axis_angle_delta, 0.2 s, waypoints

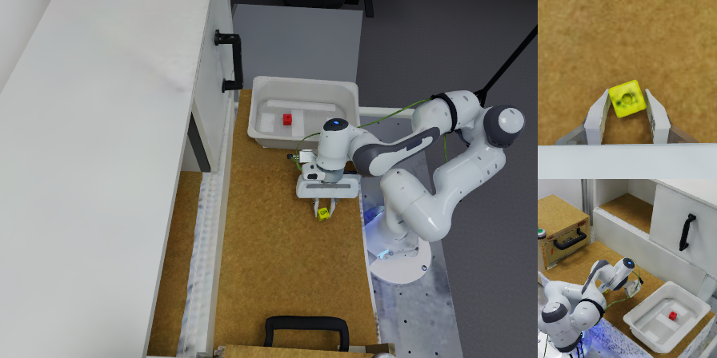R 257 -15 40, 0 47 -88, 100 3 1, 42. Camera 452 422 1139, 0 -45 -89, -100 -3 2

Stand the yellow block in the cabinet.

position: -0.3 -0.1 4.8; rotation: 0.69 0.44 0.57 0.9; gripper: 0.0
